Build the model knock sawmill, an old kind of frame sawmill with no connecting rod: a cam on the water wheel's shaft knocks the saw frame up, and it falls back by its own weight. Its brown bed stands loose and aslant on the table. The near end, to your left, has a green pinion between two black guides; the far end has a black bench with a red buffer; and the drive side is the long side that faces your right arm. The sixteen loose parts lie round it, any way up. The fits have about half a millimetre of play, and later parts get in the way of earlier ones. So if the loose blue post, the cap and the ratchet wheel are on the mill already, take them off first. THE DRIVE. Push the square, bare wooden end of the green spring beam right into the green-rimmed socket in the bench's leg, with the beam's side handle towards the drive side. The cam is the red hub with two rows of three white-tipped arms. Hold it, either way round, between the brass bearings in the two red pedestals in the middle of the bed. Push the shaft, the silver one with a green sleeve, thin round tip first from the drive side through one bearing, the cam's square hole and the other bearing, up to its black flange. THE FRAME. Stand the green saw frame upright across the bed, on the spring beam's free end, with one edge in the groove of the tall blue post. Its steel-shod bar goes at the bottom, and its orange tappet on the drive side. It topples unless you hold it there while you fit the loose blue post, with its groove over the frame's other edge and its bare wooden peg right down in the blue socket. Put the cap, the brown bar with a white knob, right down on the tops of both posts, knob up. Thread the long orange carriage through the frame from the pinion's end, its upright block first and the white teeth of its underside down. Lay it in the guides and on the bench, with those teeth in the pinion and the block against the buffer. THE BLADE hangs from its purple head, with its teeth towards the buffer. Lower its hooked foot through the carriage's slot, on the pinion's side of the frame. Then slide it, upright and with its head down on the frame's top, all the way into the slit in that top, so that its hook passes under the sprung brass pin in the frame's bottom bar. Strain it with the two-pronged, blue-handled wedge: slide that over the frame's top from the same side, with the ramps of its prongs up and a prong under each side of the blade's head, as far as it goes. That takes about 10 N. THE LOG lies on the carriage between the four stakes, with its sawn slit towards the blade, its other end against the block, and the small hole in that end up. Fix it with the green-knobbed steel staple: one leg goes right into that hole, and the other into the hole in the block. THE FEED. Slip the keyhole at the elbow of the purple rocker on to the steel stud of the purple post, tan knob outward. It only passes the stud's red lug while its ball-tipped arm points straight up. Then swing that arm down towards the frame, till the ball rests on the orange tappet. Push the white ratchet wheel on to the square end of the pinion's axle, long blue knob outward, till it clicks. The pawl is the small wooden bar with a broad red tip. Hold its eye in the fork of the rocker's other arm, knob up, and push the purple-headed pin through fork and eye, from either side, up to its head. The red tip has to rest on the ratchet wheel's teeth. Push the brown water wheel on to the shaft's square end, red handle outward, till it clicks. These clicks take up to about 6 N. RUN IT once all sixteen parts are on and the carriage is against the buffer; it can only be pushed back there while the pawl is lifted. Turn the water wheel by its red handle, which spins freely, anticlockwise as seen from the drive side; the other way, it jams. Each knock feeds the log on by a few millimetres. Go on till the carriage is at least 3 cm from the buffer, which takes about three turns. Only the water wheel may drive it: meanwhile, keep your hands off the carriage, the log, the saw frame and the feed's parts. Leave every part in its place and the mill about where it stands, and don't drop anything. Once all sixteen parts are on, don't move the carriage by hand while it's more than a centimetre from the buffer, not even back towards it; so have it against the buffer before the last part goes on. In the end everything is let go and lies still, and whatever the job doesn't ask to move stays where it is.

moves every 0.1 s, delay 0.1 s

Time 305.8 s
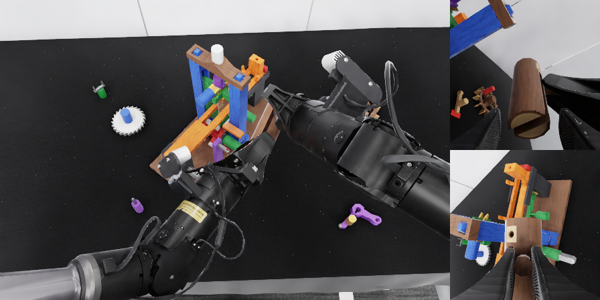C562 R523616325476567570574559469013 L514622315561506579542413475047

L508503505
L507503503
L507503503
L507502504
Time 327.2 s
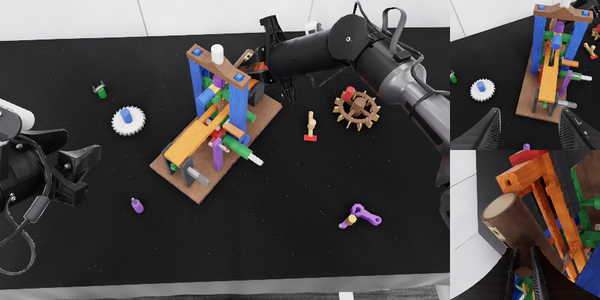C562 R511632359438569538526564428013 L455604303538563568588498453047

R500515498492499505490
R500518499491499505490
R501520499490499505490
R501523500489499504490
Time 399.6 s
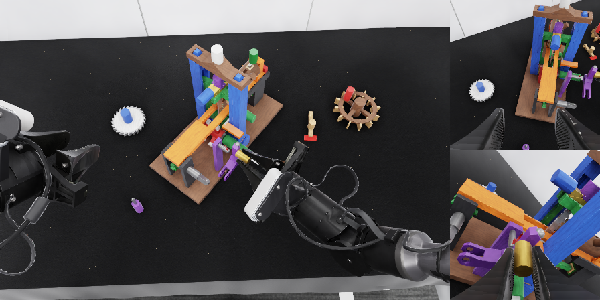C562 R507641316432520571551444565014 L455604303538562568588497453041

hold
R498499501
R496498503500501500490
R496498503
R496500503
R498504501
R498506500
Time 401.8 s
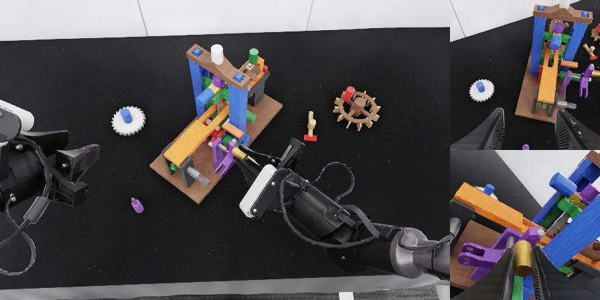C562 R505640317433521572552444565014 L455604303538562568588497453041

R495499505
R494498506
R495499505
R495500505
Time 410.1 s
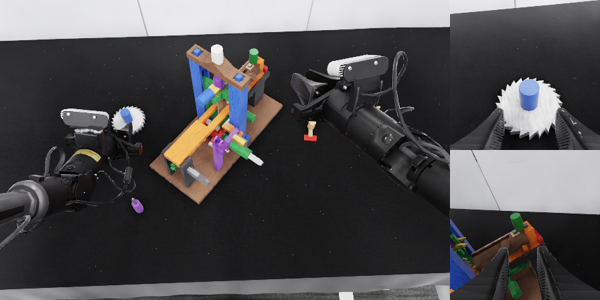C562 R533618343455529585589523539022 L445665348515552584598501482041

R522479479496507488500 L500496502
R524475475495507486500 L501496502
R520478468493503487500 L501497501
R515483461491499489500 L501498501
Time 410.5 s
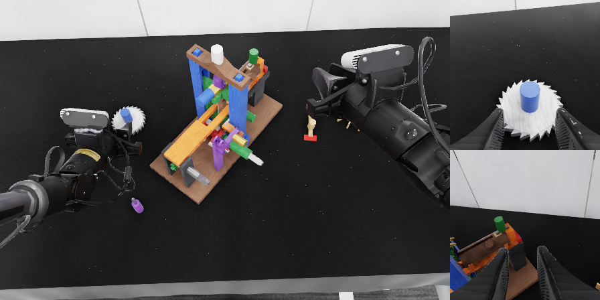C562 R538611338465536587594513533022 L445664349515551585598501482041

R511486456489496490500
R507492468492496493500
R504495467493494494500
R502495462492492494500
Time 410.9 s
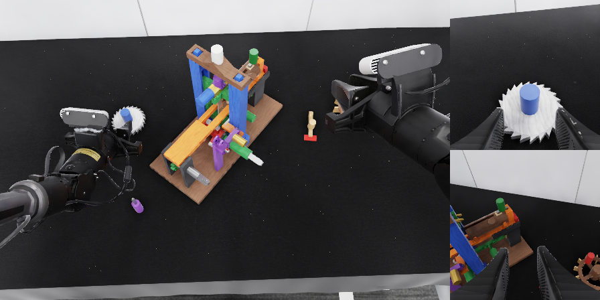C562 R542606327466547582593506535022 L445664349515551585598501482041

R501494458492491494500
R500495469494493496500
R500498473495494496500
R500499475496493497500
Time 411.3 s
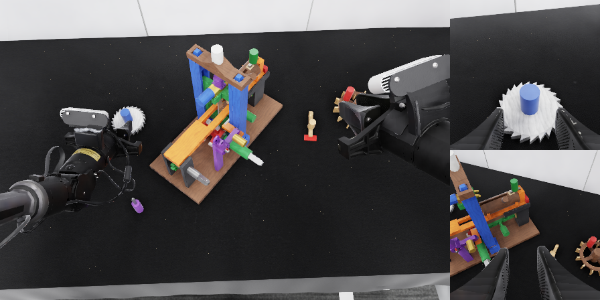C562 R542603317463553576591504542022 L445664349515551585598501482041

R500498474496493497500
R500498477496494498500
R501498481497495498500
R500499484497496498500
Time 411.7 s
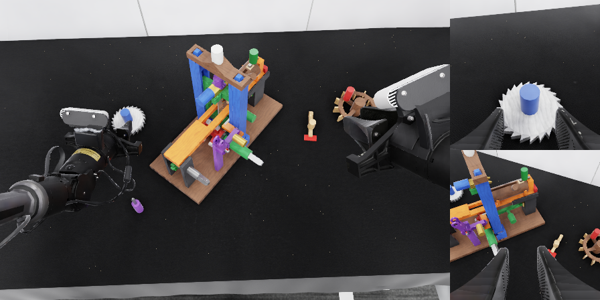C562 R542602311460557572588502547022 L445664349515551585598501482041

R500500485498496499500
R500500486498496499500
R500500486498496499500
R500500486498496499500
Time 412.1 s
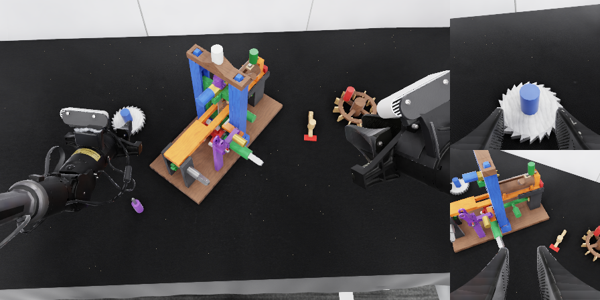C562 R542602308458559569586502551022 L445664349515551585598501482041

R501500488498497499500
R501500490
R500500493
R500500494
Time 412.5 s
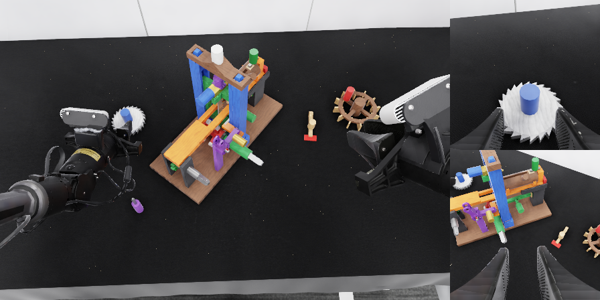C562 R542602306457560568585501552022 L445664349515551585598501482041

R501500495
R501501495
R501501496
R500501497
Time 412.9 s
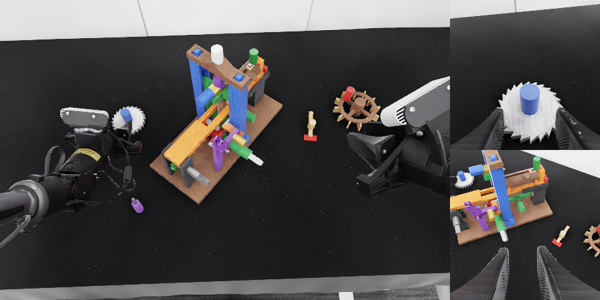C562 R542601305457560567585502553022 L445664349515551585598501482041

hold
hold
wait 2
L501503507
L502505512
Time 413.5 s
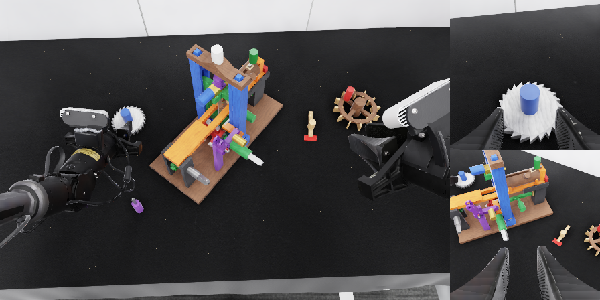C562 R542601305457560567585502553022 L445664350515551585598501482041

L503506515501500499500
L502503510
L501503508
L501503508
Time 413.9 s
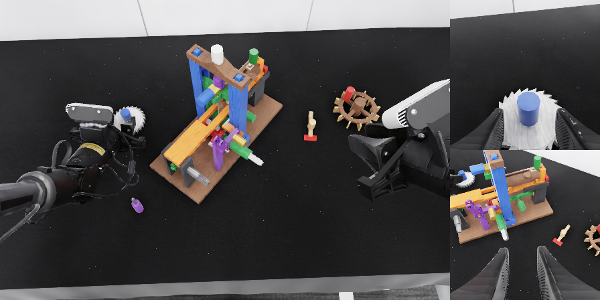C562 R542602305457560567585502553022 L446666353515550585598501482041

L501503509
L501504508
L500503506
L500502506
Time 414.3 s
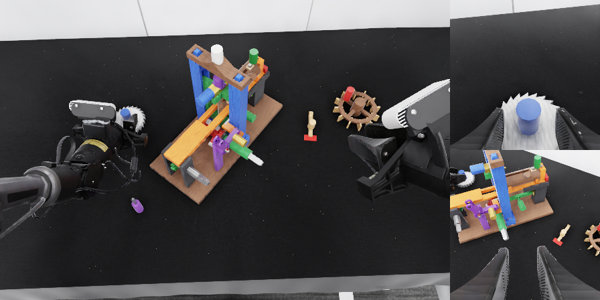C562 R542602304457560567585502553022 L446668356515550585598501482041

L500502506
L500502504
L500501502
hold
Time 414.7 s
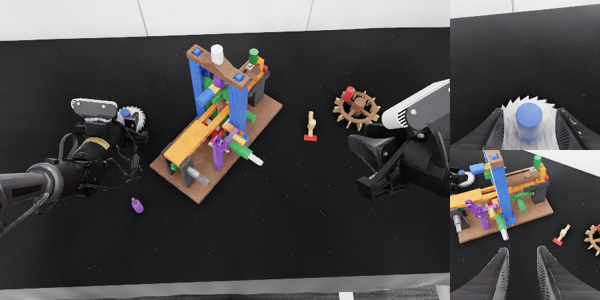C562 R542602304457560567585502553022 L446669357515550585598501482041

hold
hold
L499499501500500499460
L499499501500500500460
L500500500500500500474
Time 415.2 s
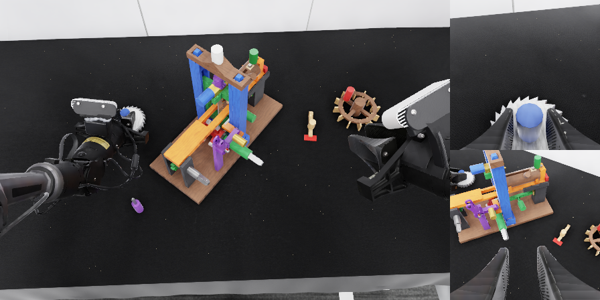C562 R542602304457560567585502553022 L446668358515550585598501482020

L500500500500500500481
L500500500500500500481
L500500500500500500481
L500495500
R500501500 L499489500
L500480500
L500472499
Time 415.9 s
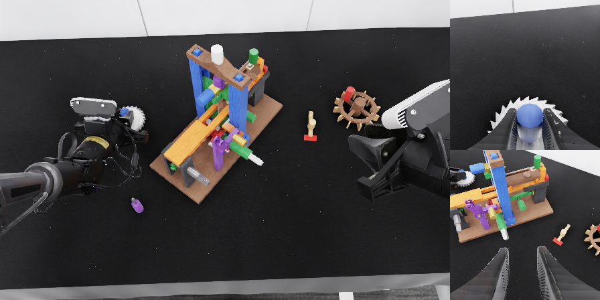C562 R542602304457561567585502553022 L446667357516550585598500482020

L501467497504502503490
L502467495508505506490
L504470493512507509490
L506474490514509511490
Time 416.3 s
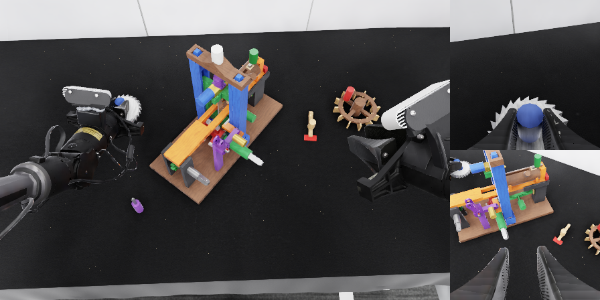C562 R542602304457561567585502553022 L446656357516545588598506479020

R494497507498502503540 L509471487517511513490
R488494513497505506540 L511465486518512514490
R479488521495508510540 L512461484519511513490
R472486529494511512532 L512461483519511513490
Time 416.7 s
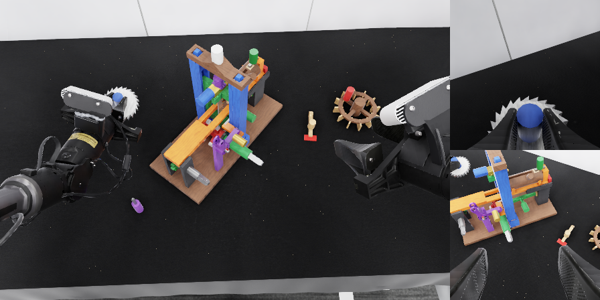C562 R539600306456560566586508550070 L448647354521532592592525471020

R479489524495509509519 L509472487514508509490
R477491524496509509506 L508475487512507508490
R473493526495509509500 L508476485512506508490
R469490527495510511500 L508475484513506508490
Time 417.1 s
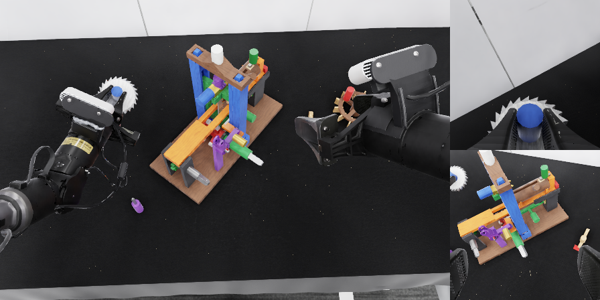C562 R531599313456562565589518542088 L450640351525523594587537468020

R466492527495511512500 L509474483514506509490
R464494526495511512500 L509473482514506509490
R462494526494511513500 L509474482514506508490
R474495519496507509500 L507481486510505506490
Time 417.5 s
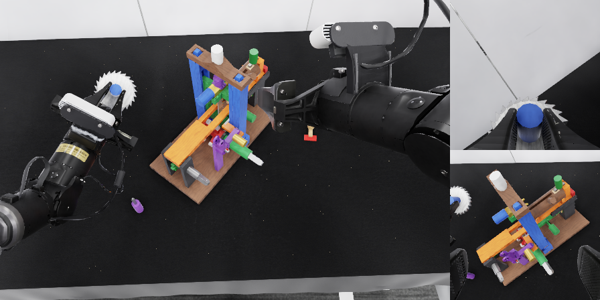C562 R518597321456561566590534528088 L452631346529511595580552469020

R472497517497507509500 L507482485510504506490
R467498516497507509500 L507481483511504506490
R460499518496509511500 L507477481513505507490
R471499515497507508500 L506482485510504505490
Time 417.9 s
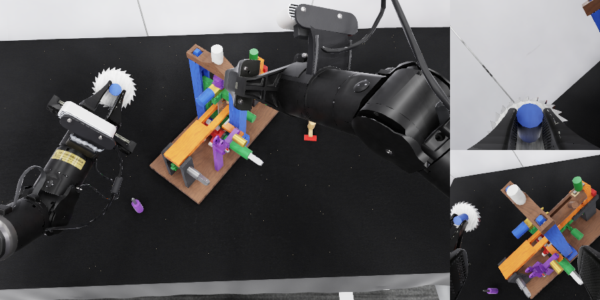C562 R508597325455561565588544519088 L454625343533503594575561472020

R471501513497507509500 L507483484510504505490
R466501513497507510500 L506483482511504506490
R459502514496508511500 L506480480512504507490
R470502511497506508500 L506485484509503505490
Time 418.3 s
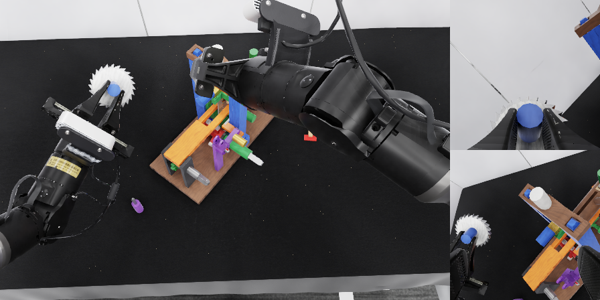C562 R497599329454560566584553509088 L456620338537496593569568476020

R470503509497505508500 L506487485508503504490
R466504508497506509500 L505488485508503504490
R459505509497507511500 L505486483509503504490
R469505507498505508500 L504489487507503503490
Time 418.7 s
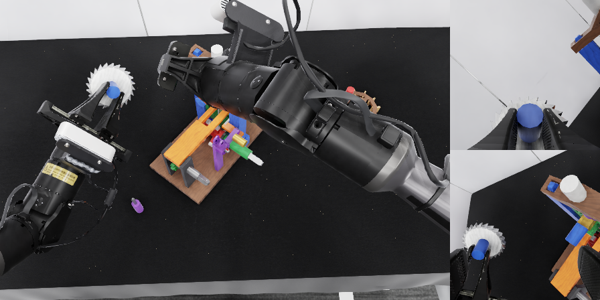C562 R486601330453559565579561501088 L457616335540490591564574480020

R470506505498505509500 L504491488506502503490
R466506504497505510500 L503492489506502502490
R462506504497506511500 L503492489506502503490
R472505503498504507500 L502494491505501502490
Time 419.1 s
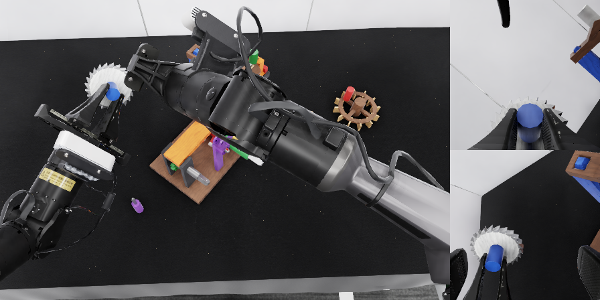C562 R475604330451558565573569494088 L458613332542486590562577483020

R477505502499504506500 L501496493503501501490
R480504502499504506500 L501497495
R480503501499503506500 L501498496
R481503501499502505500 L501498496
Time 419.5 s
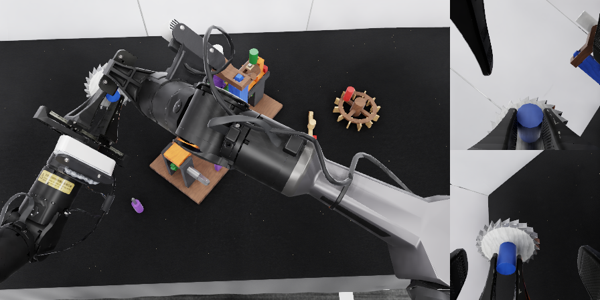C562 R468607330450557565568572489088 L458613332542485589561578484020

R486502502500502504500 L501498496
R489501502500502503500 L501498497
R490501502500502503500 L501499498
R490501502500502503500
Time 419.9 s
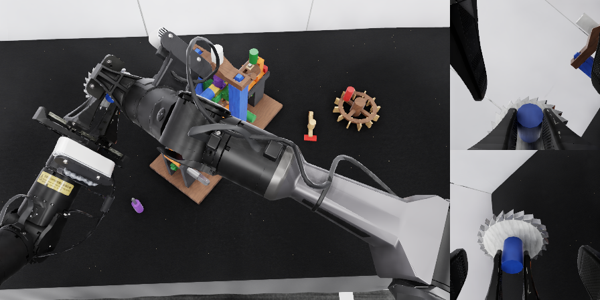C562 R465608329449557565566574486088 L458612331543484589561578485020

R490501502
R490501502501501502500
R492500502501501502500
R495500502
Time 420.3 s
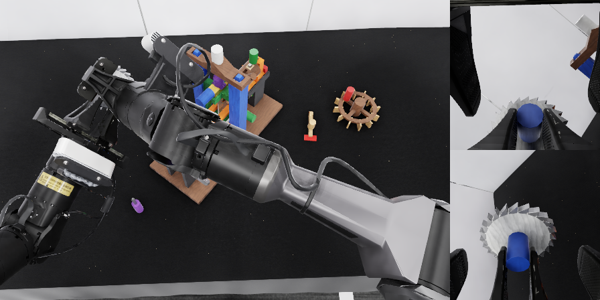C562 R461610329449556565564576485088 L459612331543484589561578485020

R497498503
R498497503
R498498503
R498498503
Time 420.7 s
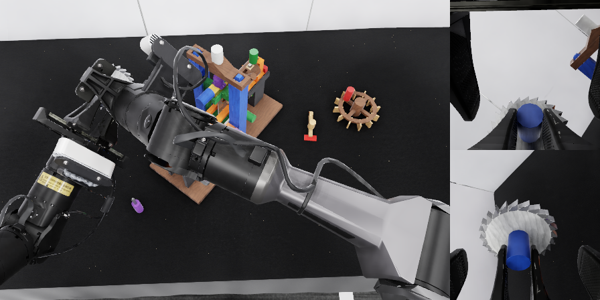C562 R461609329449556565563576484088 L459612331543484589561578485020

R498499502
R499499501
hold
hold
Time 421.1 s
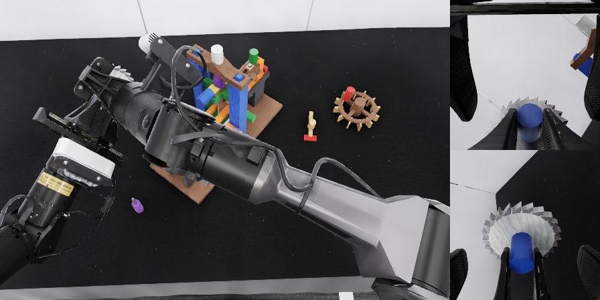C562 R461609329449555566563576485088 L459612331543484589561578485020

hold
R496503506
R493507511500500501500
R492509514
R495508511
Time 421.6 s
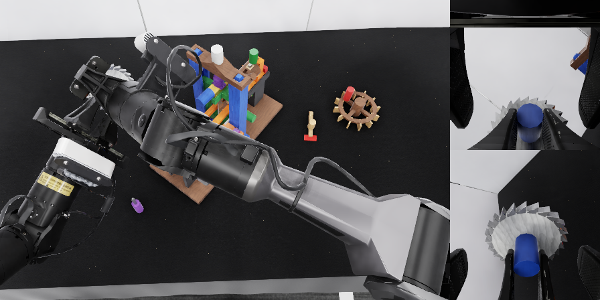C562 R458611331448554566562577486088 L459612331543484589561578485020

R497506509
R497504508
R497504508
R497505508
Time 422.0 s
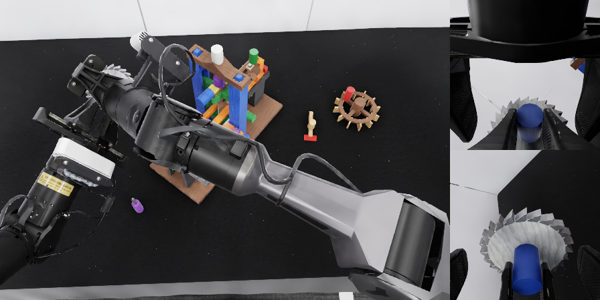C562 R456612333448554566562577486088 L459612331543484589561578485020

R499505506
R499505506
R498505507
R499503506
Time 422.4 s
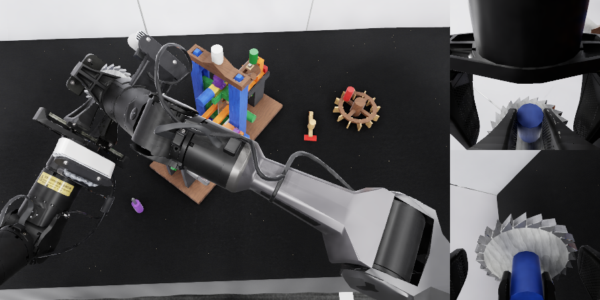C562 R455614335448554566562577486088 L459612331543484589561578485020

R500503504
R501501502
R502500502
R502501502
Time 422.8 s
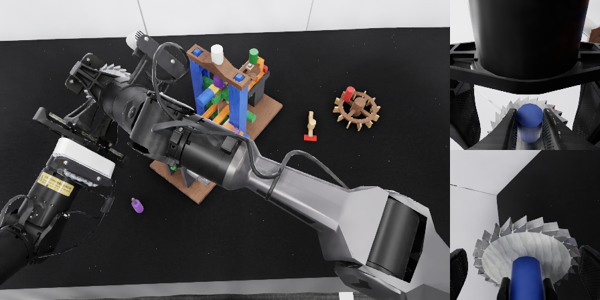C562 R455614335448554566562577486088 L459612331543484589561578485020

R502501502
R502501502
hold
hold
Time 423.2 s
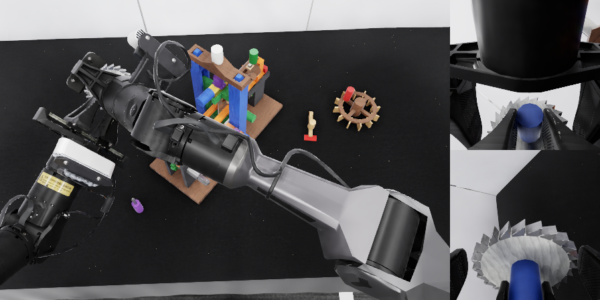C562 R455614336448555566562577485088 L459612331543484589561578485020

hold
R500500499500501500460
R500500499500501500460
R500499500500501501460
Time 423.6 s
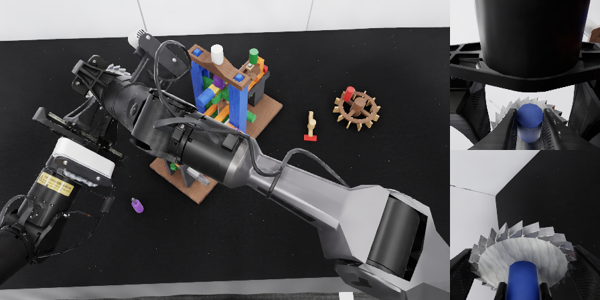C562 R455615336448555566562577485075 L458612331543484589561578485020

R500499500500501500460
R500500500500501500460
hold
hold
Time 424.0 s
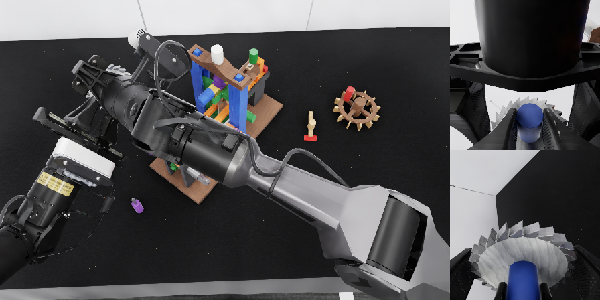C562 R455614336448555566562577485075 L459612331543484589561578485020

hold
hold
R500500500 L501499500500500500514
R499500498 L501498500500500500514
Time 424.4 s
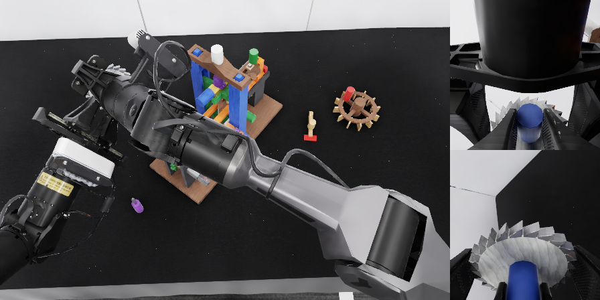C562 R455614336449555566562577485075 L459612331543484589561578485022

L498500494500500501511
L493503489
L489507483
L487510479
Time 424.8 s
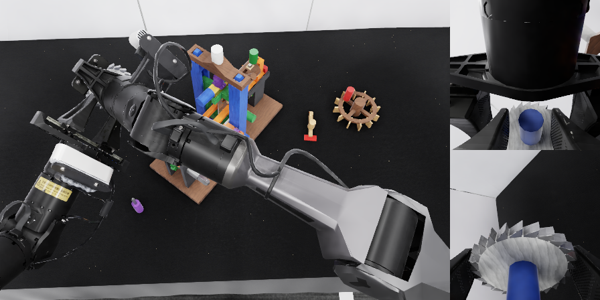C562 R455615336449554567561577484075 L458611327544483588561578485033

L482512476498498500500
L478513474496497500500
R504497500502498499490 L477517488491493499500
R508493501503497499490 L478520504485489498500
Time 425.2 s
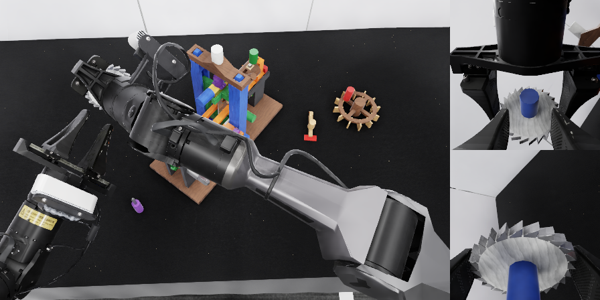C562 R455615336449555566562577484075 L454613319543483589561578485033

R511490502504497499490 L478527514479487497500
R511485503504497500490 L479529516477486496500
R512483503505497501490 L482530515477488496500
R513484503505497501490 L484530513477489496500
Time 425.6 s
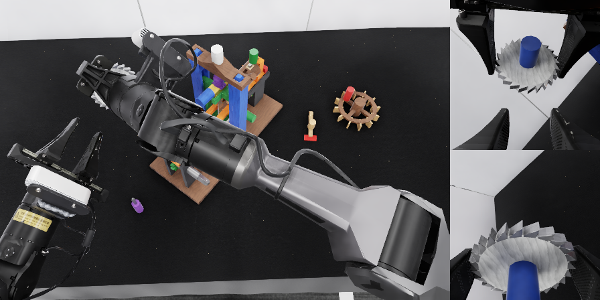C562 R458613336449554567565575489075 L447623321529504596568570477033

R516483502506496501490 L488532510476491495500
R520480501507495500490 L491533507476493495500
R527477498510492500490 L495534505475494495500
R531475495512489500490 L498535503475495494500
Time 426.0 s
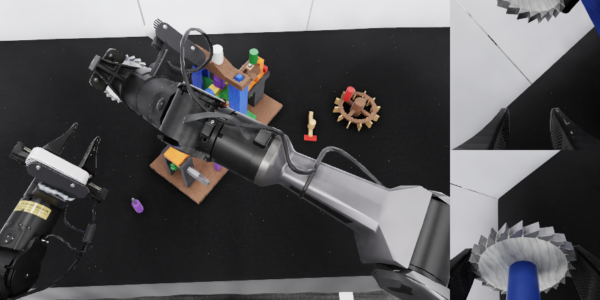C562 R465608336446550567567574498075 L443631323522524595575558468033

R531481487514486502490 L502535500475496494500
R528486481515484504490 L506534498474498493500
R522499474515483505490 L510532496474499492500
R517509471515482505490 L512529494475500491500
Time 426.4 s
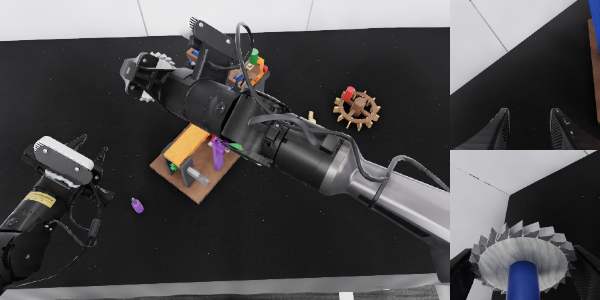C562 R475605331434540564565574520075 L445641323522547586580541457033

R515518472514484503490 L513526494477500491500
R515522474514487501490 L513523493478500492500
R514518479512490500490 L512519494482500493500
R515519481513492500490 L512516493483500493500
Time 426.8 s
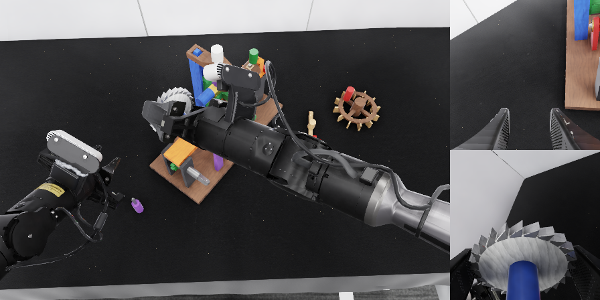C562 R481614321424533556560568541075 L449648321527562574584523450033

R516520481514493500490 L512515493483500493500
R517522481514494500490 L513514493483500493500
R520522482515495500490 L515513492482501492500
R522521482516496501490 L516511491482501491500
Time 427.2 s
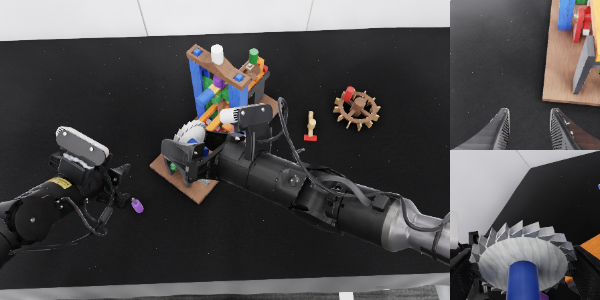C562 R486624313420528553558559556075 L453651319532570564585508448033

R520516486514497502490 L515509492485501492500
R520517489514499502490 L514507493486502493500
R521520490515501502490 L513507494487502493500
R519517493513502502490 L511505495489502494500
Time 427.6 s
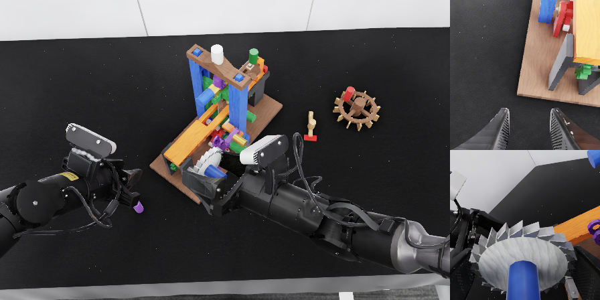C562 R493633307417521553555549568075 L458653317540575553585492447033

R514524498511502498490 L509504495491502495500
R510531501510502495490 L508504496491501496500
R508533502509502494490 L507503497492501496500
R506534502508502493490 L507503497492501496500
